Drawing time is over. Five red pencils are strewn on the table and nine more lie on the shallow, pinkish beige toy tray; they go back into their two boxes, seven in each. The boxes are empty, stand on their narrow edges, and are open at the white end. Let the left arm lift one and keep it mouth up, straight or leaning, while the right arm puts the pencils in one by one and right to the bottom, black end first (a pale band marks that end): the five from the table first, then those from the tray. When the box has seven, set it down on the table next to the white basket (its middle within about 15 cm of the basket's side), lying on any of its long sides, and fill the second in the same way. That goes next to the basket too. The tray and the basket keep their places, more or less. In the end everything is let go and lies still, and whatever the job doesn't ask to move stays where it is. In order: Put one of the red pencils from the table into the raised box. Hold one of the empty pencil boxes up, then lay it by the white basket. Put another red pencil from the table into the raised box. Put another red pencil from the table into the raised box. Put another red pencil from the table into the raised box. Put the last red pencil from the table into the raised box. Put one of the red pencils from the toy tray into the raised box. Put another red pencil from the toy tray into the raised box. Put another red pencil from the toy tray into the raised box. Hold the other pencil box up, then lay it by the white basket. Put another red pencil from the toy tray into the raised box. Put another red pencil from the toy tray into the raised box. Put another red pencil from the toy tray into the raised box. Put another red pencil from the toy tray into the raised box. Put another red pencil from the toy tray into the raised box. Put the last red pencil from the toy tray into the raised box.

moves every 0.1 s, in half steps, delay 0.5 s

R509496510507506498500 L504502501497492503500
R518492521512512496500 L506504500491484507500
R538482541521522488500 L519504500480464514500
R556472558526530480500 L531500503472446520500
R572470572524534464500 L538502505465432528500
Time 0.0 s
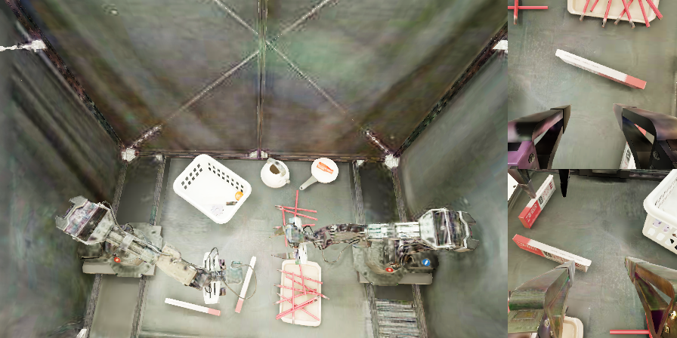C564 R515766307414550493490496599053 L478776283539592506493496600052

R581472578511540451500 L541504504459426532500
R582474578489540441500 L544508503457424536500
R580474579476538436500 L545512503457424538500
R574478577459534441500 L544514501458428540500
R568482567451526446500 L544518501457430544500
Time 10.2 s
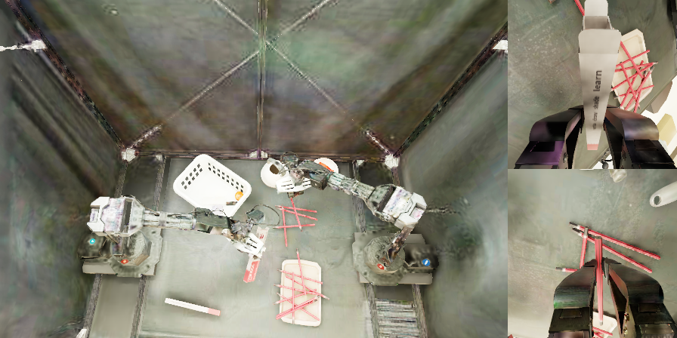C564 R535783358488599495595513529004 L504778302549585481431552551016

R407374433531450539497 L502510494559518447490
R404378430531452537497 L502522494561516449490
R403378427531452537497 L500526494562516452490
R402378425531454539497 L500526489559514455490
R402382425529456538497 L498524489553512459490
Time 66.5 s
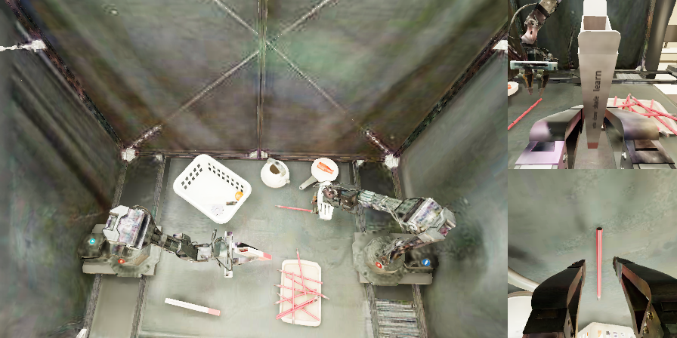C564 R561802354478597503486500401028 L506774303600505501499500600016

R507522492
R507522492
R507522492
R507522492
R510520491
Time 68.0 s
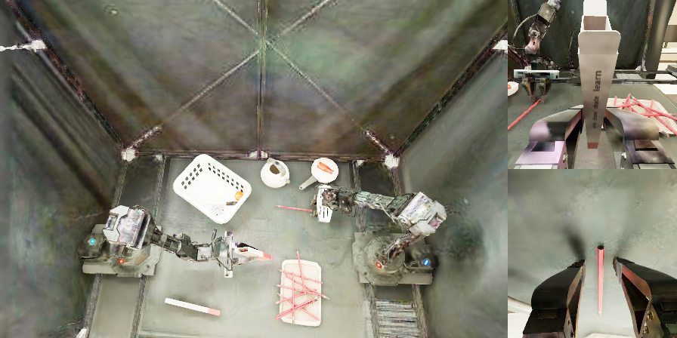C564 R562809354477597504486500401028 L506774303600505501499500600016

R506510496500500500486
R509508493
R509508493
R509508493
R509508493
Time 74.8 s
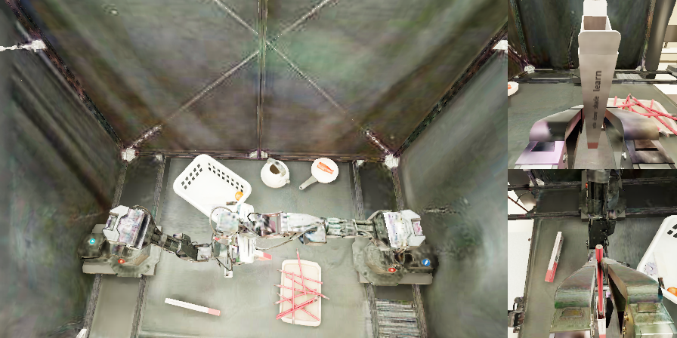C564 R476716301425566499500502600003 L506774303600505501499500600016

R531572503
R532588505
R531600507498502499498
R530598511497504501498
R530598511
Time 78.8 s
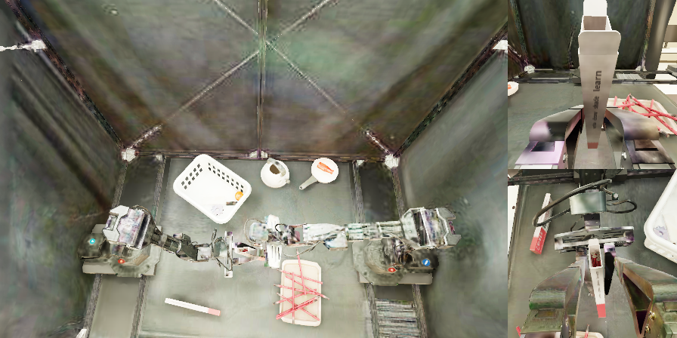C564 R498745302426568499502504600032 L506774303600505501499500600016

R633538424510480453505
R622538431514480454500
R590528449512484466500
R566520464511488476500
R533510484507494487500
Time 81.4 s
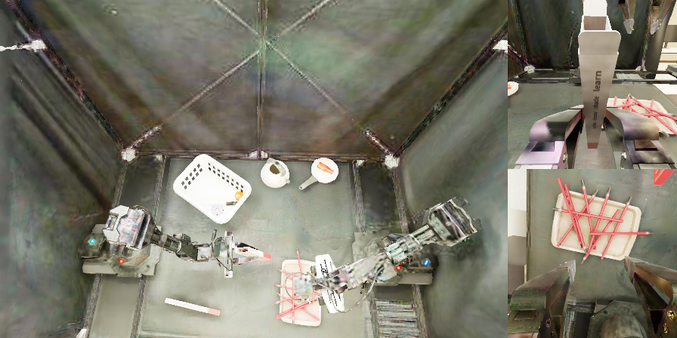C564 R548753273477597497483499599051 L506774303600505501499500600016

R430596435501482485500
R448588450500486487500
R462578463502490488500
R480554480501494492500
R489534490502496494500
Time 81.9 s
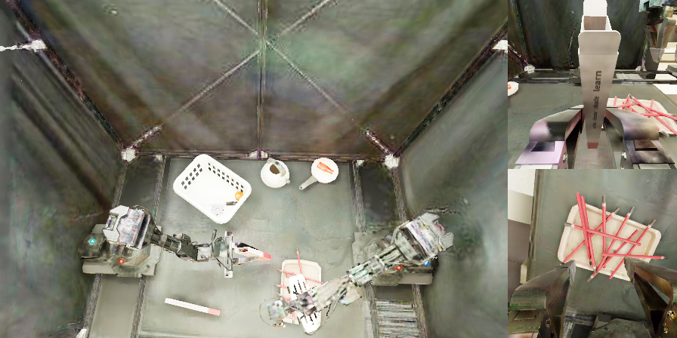C564 R534769260491600499470498595051 L506774303600505501499500600016

R495510496
R497498497
R499490497
R499490497
R499490497
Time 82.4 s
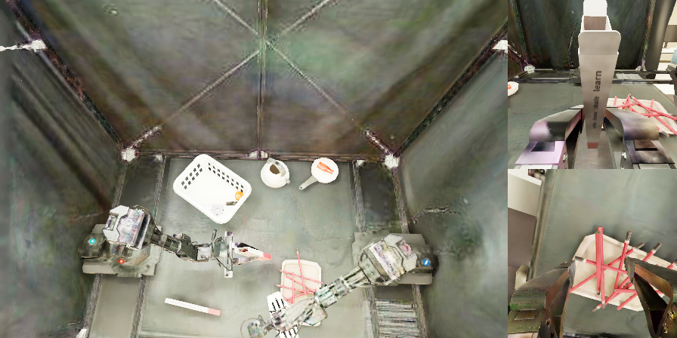C564 R525788252502600501463499593051 L506774303600505501499500600016

R499490497
R498490499
R500492500
R500492500
R500492500
R498494499
R500496500
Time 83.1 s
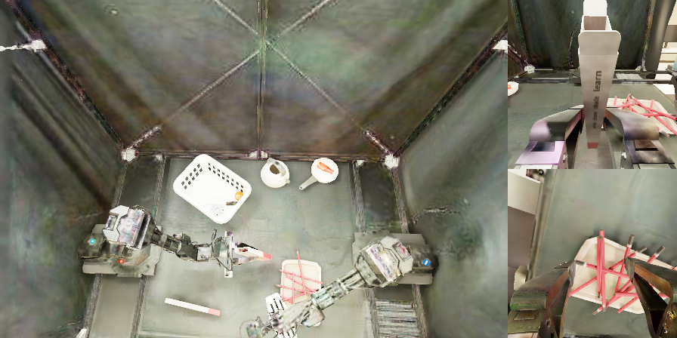C564 R525789252503600502462499593051 L506774303600505501499500600016

hold
hold
hold
hold
R502506501
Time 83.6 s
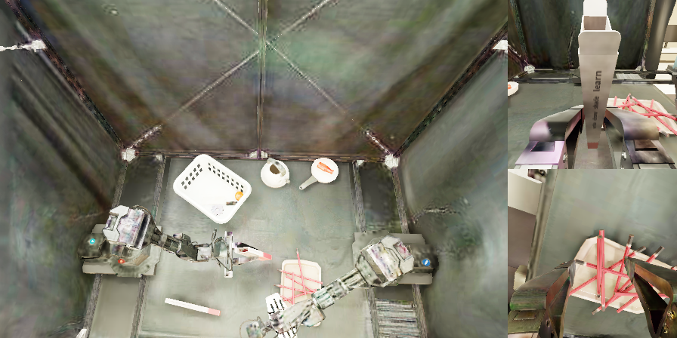C564 R525789252502600502462499593051 L506774303600505501499500600016

R499510502
R501522503500500500485
R504534506500500500485
R506546506500500500483
R504550506501500498491
R502550505501500498494
R502550507
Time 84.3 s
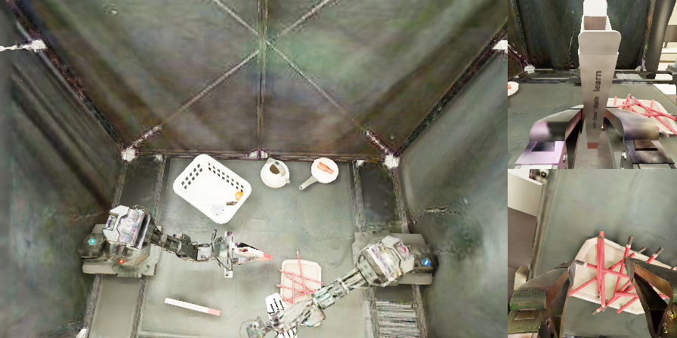C564 R524789251501600501462499592048 L506774303600505501499500600016

R502542507
R504536506
R506526506
R506524506
R504518508
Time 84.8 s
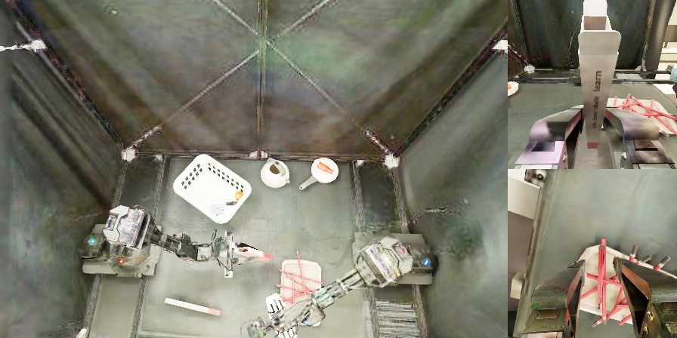C564 R524794251499600500461500592028 L506774303600505501499500600016

R506518508
R506518506
R506518506
R504514506
R502508505
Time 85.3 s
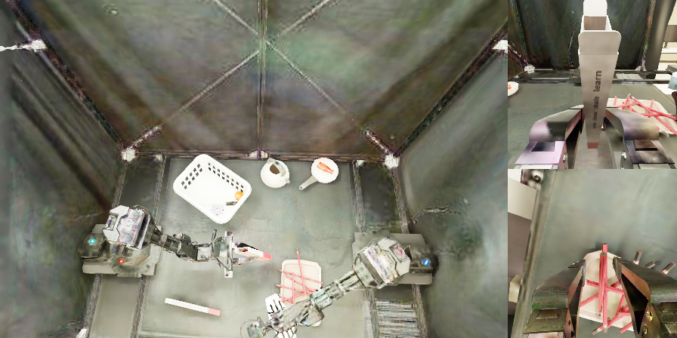C564 R524797251499600500461500592028 L506774303600505501499500600016

R501506503
hold
hold
hold
hold
hold
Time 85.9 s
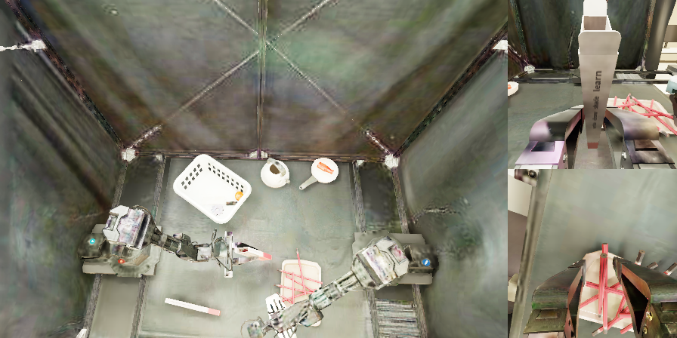C564 R525799252501600501461500592028 L506774303600505501499500600016

R499500502500500500473
R499500502500500500473
R499500502500500500487
hold
hold
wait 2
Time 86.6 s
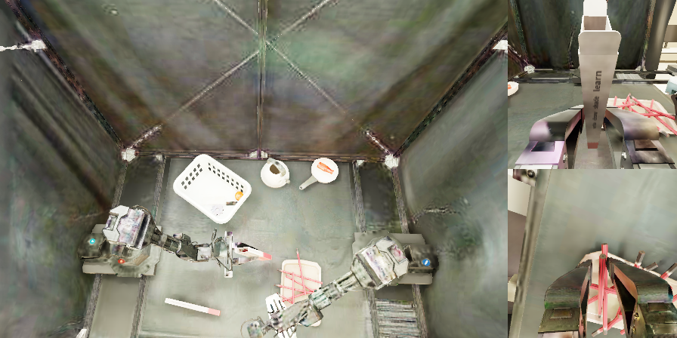C564 R525800252501600501461500592010 L506774303600505501499500600016

hold
hold
hold
hold
hold
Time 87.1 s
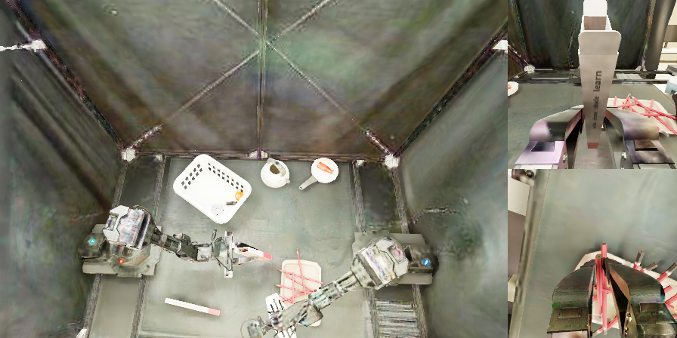C564 R525800252501600501461500592005 L506774303600505501499500600016

hold
R500488500
R499476497
R492444504499502504496
R479412505495504509496
R458382521491510518496
R446368534489514526496
R433360546486516533496
R426358552487518538496
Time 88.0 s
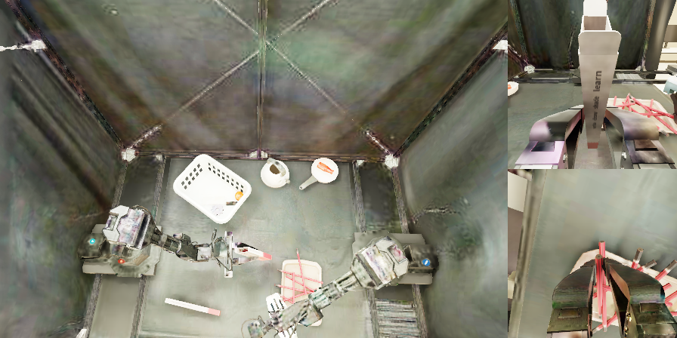C564 R526799253503600502461499592005 L506774303600505501499500600016

R422356557488518538496
R422354557488518540496
R424356558490516541496
R423354560490516541496
R421354561492516542496
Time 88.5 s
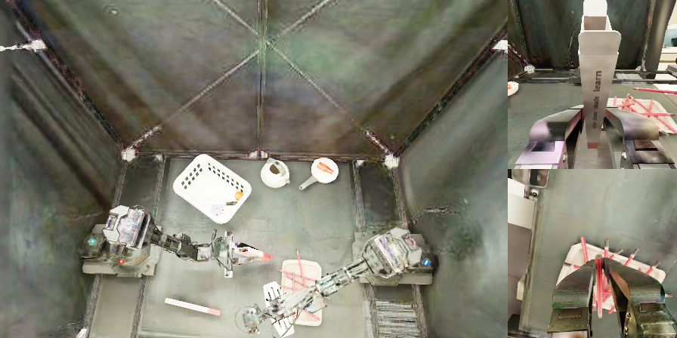C564 R517777259490599496469500595005 L506774303600505501499500600016

R420356563494518540496
R419358567494518540496
R420362569496516541496
R418372570497516539496
R416374570497516539496
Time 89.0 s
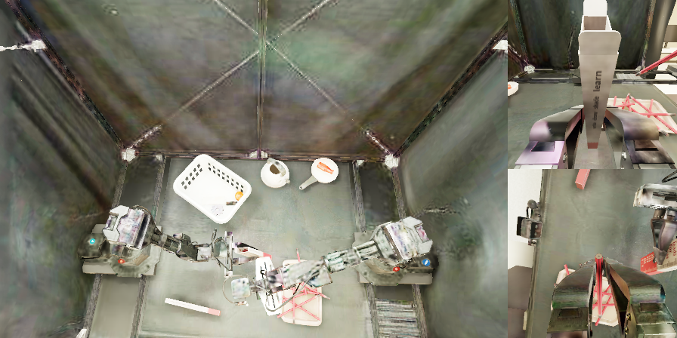C564 R502750271464593492481501598005 L506774303600505501499500600016

R425398567498514535496
R439422565500512530496
R456460557500508523496
R472490549500504517496
R483506534499502510496
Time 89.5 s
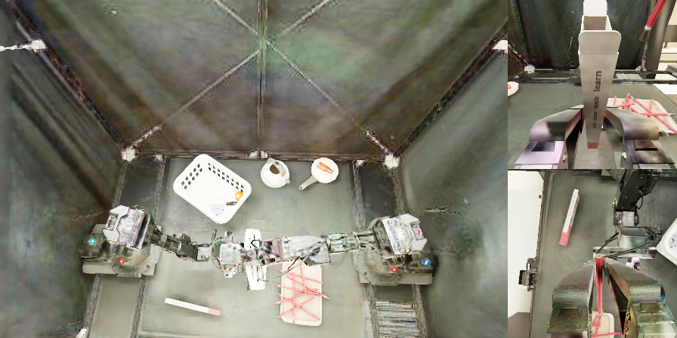C564 R484723286439579495493501600005 L506774303600505501499500600016

R494506523498502506496
R500492511
R503482503500500506496
R503478503500500506496
R504476501500500506496
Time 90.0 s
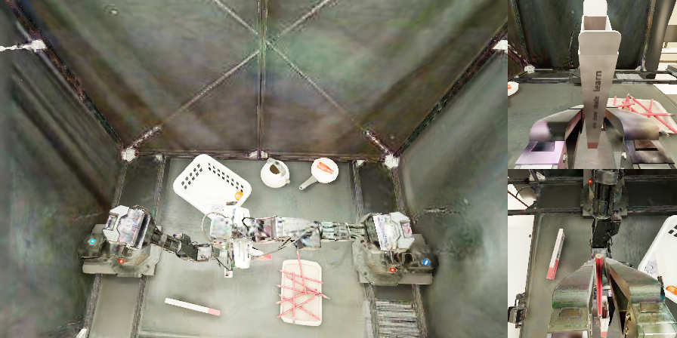C564 R474715298428569499499500600005 L506774303600505501499500600016

R503478503500502506496
R503478503500502506496
R504484501
R502490501
hold
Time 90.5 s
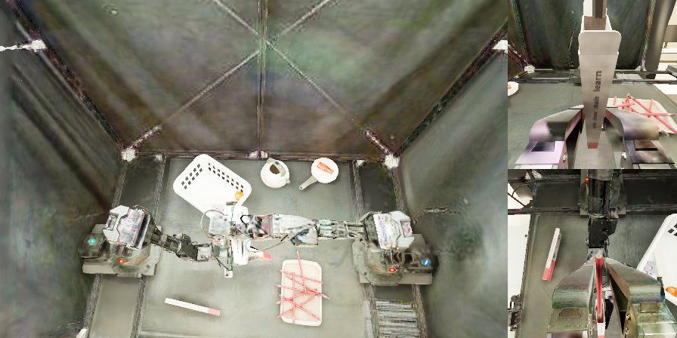C564 R473718300428569499499500600005 L506774303600505501499500600016

hold
hold
R500502500
R502502501
R504510499
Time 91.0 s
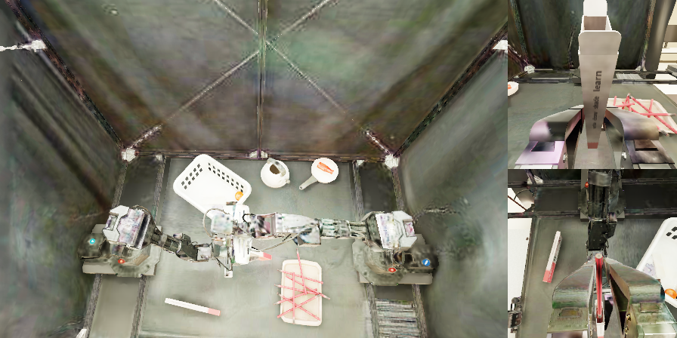C564 R474715300426567499499500600005 L506774303600505501499500600016

R506516500501498498496
R511520500
R515522501
R518528502
R523534502
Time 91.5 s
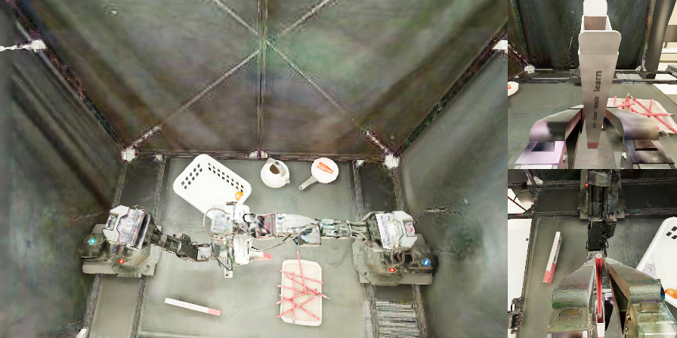C564 R474716300426567500500500600005 L506774303600505501499500600016

R527554501499500502496
R531572503
R535594502
R537604503
R535608502
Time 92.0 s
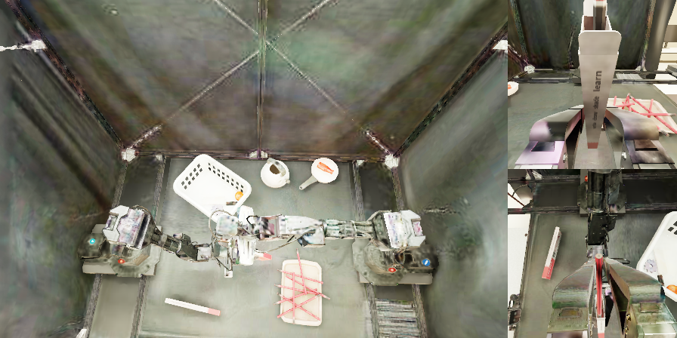C564 R477720300426567499499500600005 L506774303600505501499500600016

R535606502500502500496
R527584501
R518562498
R510536497501500498526
R503518497500500500526
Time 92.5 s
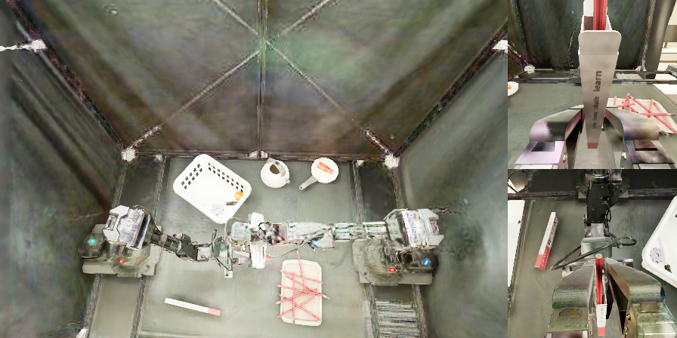C564 R485737301425566499499500600005 L506774303600505501499500600016

R499510496500498500518
R499510496
R499510496
R499510496
R501510498
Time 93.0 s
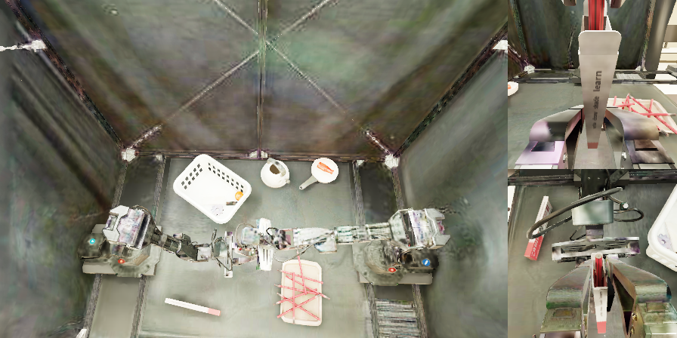C564 R489750301425566500501500600020 L506774303600505501499500600016

R501508498
R499506497
R499504497
R499506497
R499504497
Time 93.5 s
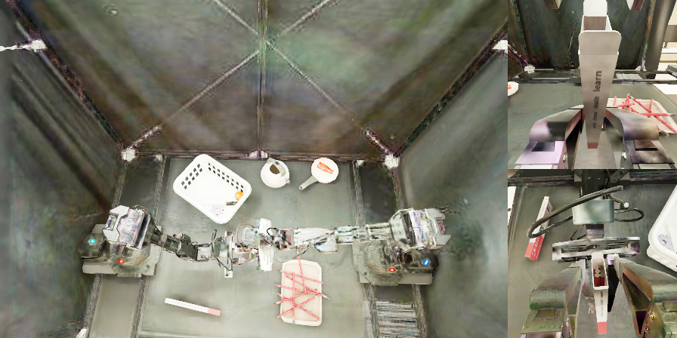C564 R489750301424565500500501600030 L506774303600505501499500600016

hold
hold
hold
hold
hold
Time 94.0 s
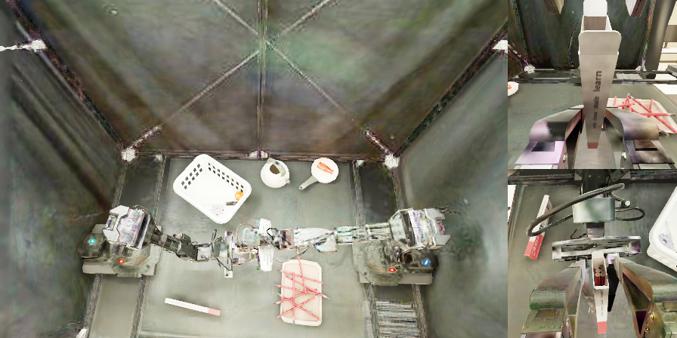C564 R489751301425566500500500600030 L506774303600505501499500600016

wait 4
R508488501
R515478501
R537462498494504498500
R555454494491506495500
R578486483479514486505
R593524472468520476505
R602566464459530466506 L493500502
R603590462453538460500 L487500502
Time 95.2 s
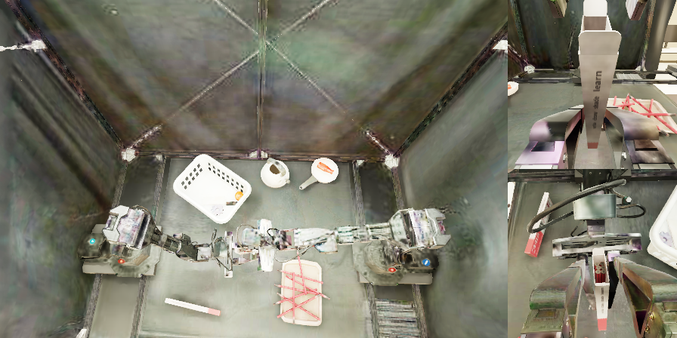C564 R491750301426567500500501600030 L506774303600505501499500600016

R595594466448548456506 L471500503
R585588469446556455505 L461496501
R573580473447566453506 L464496500
R566576475448572450500 L471494498
R562576475452574445505 L482496496
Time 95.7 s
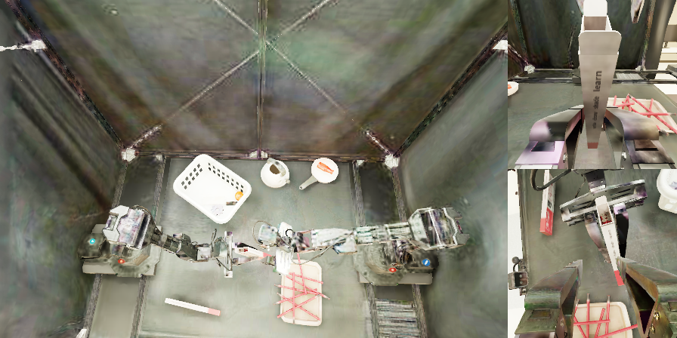C564 R508753296437577495518521596036 L505774303600505501499500600016

R561576479455576441500 L491494495
R559578483462576440505 L496496494
R558578487466576439500 L496496494
R548578492477560445500 L496496494
R538578494485544452500 L496496494
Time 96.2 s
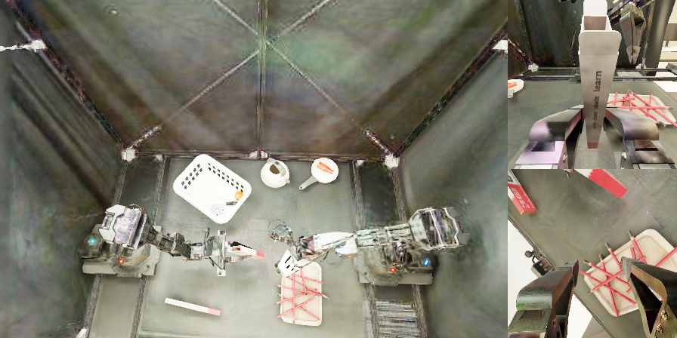C564 R524770289461591485570540560045 L499775304600505502498499600016

R525564501493524466500 L498498495
R518548504497512478500 L499498497
R509526505498506489500
R504512506498504493500
R504504508
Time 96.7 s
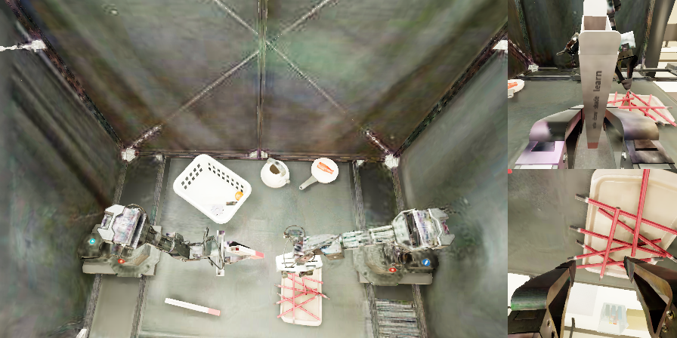C564 R534786284490596474599512504051 L499774304600505502498499600016

R502502507
R502502507
R502502507
R501500504
hold
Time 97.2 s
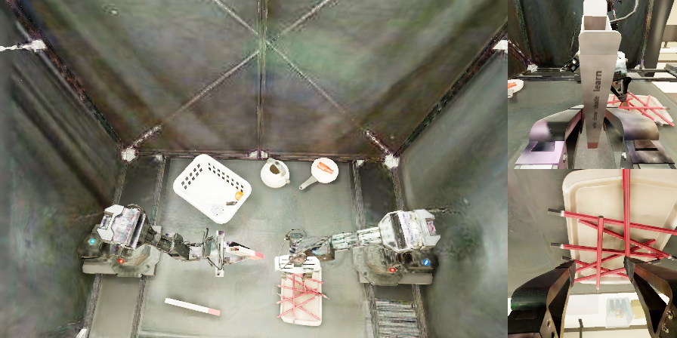C564 R537793284500596472600500497051 L498774304600505502499500600016

hold
hold
R499504502
R502510501
R504522501502502501486
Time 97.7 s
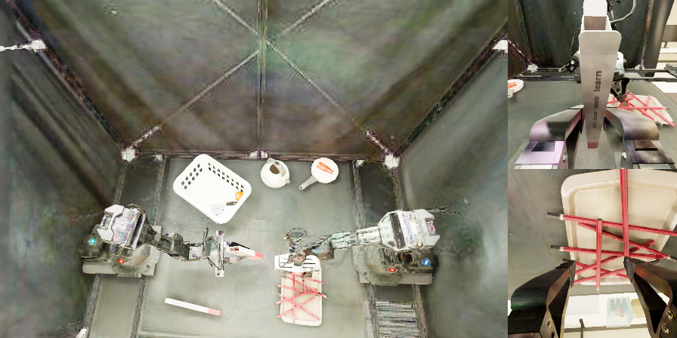C564 R537793285500596472600499496051 L498774304600505502499500600016

R506532500502502501486
R510540501502500501484
R513546498501498498491
R510542497501498498494
R507538498
R508530496
R510522497
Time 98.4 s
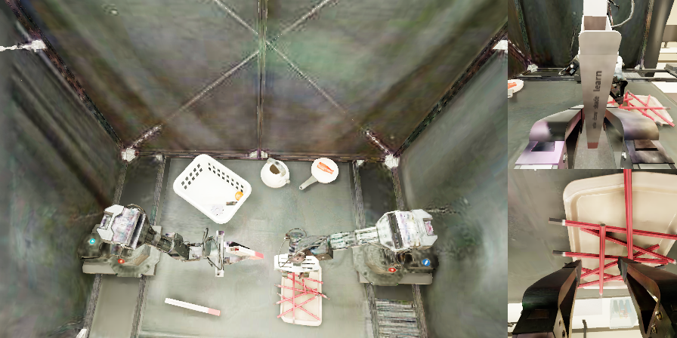C564 R536796285499596473600500494036 L498774304600505502499500600016

R512514496
R512510496
R511508498
R512508496
R512506496
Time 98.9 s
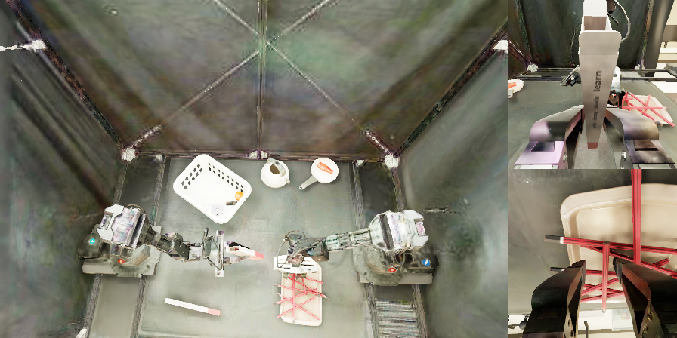C564 R536803285498596473600500493028 L498774304600505502499500600016

R512506496
R510504497
R505502498
hold
hold
hold
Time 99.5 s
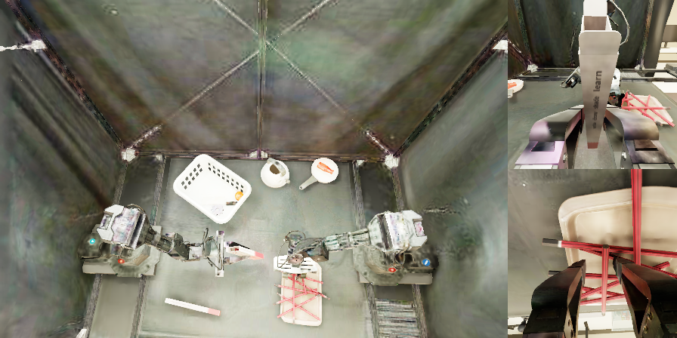C564 R537804285499596473600500494028 L498774304600505501499500600016

hold
hold
R500500500500500500473
R500500500500500500473
R500500500500500500487
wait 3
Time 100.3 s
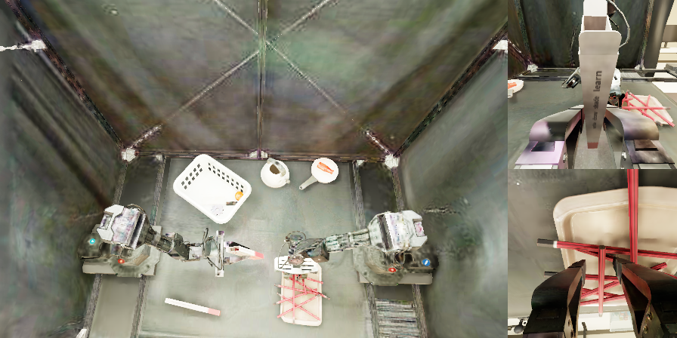C564 R537805285499596473600499495021 L498774304600505501499500600016

R500488500
R500476500
R487444502501492509497 L507500498
R473416503502486518497 L515498499
R449388507508472532497 L529500497
R433372510510460544497 L541500498
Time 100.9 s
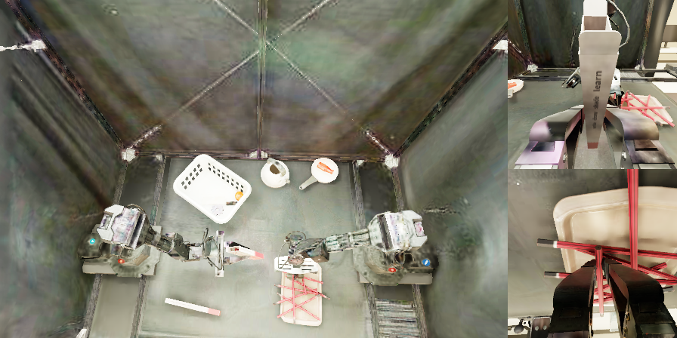C564 R537805285499596473600499495004 L498774304600505501499500600016

R419362512516450550497 L539504499
R414358514519446554497 L533504503
R412356515525446554497 L520504505
R410354515527448554497 L513504507
R408352514531450551497 L508504507
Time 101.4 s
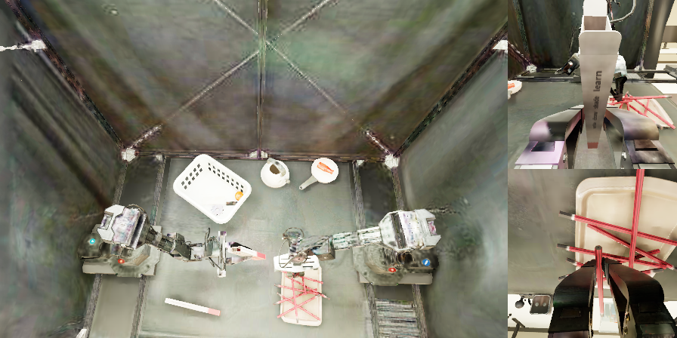C564 R534791286493596475599509508004 L501774303600505501499500600016

R407350516533450550497 L506502508
R407352516536450547497 L506504506
R405358517541452546497 L506502508
R401362516544452543497 L504504508
R401362516548454543497 L502502505
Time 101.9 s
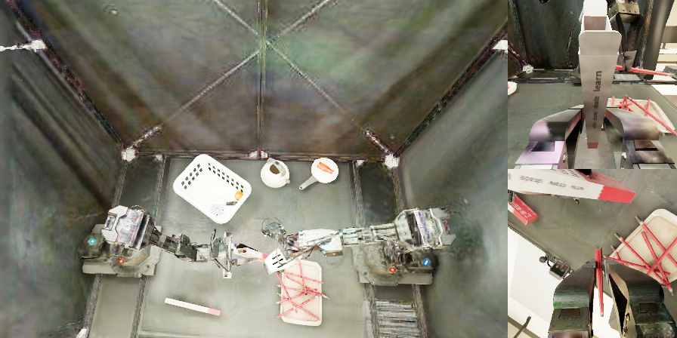C564 R516763288467593482577538551004 L505774302600505500500500600016

R403362516551458542497
R403362516551460542497
R413384522546468538497
R427408527539474533497
R451452531525486524497
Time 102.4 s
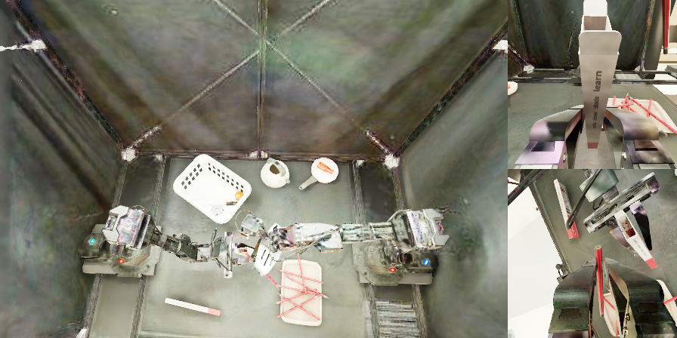C564 R496735292444582490536535587004 L505774303600505501499500600016

R468480537515494518497
R482496538506500513497
R492504535502502507497
R498496523
R501484515498502506497
